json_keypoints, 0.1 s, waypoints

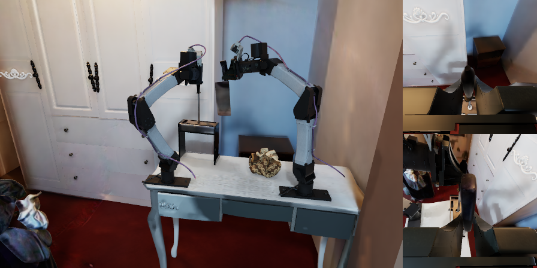R 258 79 468, 26 96 -14, 95 -23 19, 16. L 288 211 438, 99 -10 -11, -10 -99 0, 18. Camera -1103 -40 674, 92 16 -35, 17 -99 0
{"right": {"points": [227.3, -35.6, 484.5, 241.3, 83.3, 464.6, 275.6, 75.0, 471.5]}, "left": {"points": [169.2, 223.7, 450.6, 285.9, 192.6, 437.6, 289.7, 230.1, 437.4]}}

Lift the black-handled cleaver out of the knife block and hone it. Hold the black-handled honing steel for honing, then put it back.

{"right": {"points": [226.9, -35.0, 484.3, 248.2, 82.0, 465.6, 267.3, 77.4, 469.5]}, "left": {"points": [170.4, 223.4, 411.7, 287.8, 200.5, 398.3, 290.0, 220.4, 398.2]}}
